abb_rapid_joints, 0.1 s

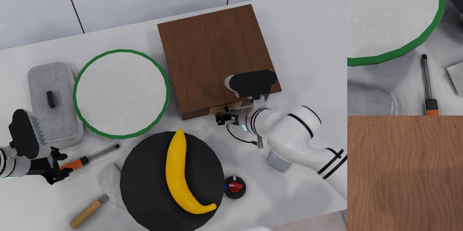R joints 21 111 -109 -83 -157 -62 213, 410 -185 34, 43 13 -90, 0 -99 -14, 29. L joints -42 -83 132 45 74 59 -95, 384 213 55, 8 -43 -90, -98 -19 0, 29. Camera 109 27 1024, 32 -8 -94, -25 -97 0
T_ROB_R: MoveAbsJ [20.8,110.8,-108.9,-82.7,-157.4,-61.9,212.6], vmax, fine, tool0;
T_ROB_R: g_MoveTo 29.4;
T_ROB_L: MoveAbsJ [-41.7,-83.2,132.4,44.6,74.1,58.7,-95.1], vmax, fine, tool0;
T_ROB_L: g_MoveTo 29.4;

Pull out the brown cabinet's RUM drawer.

T_ROB_R: MoveAbsJ [20.8,110.8,-108.9,-82.7,-157.3,-61.9,212.6], vmax, fine, tool0;
T_ROB_R: g_MoveTo 26.0;
T_ROB_L: g_MoveTo 30.4;
